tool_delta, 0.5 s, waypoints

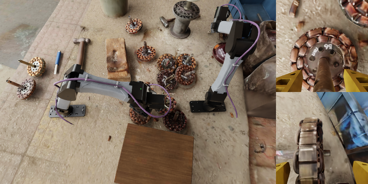R 565 738 809, 64 54 55, 76 -51 -40, 75. L 20 756 254, 7 99 14, 83 2 -56, 47. Camera 844, 0 91 42, 100 0 0

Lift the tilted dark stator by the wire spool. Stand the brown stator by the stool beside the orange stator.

R499489523507500497460 L505501515500502500457
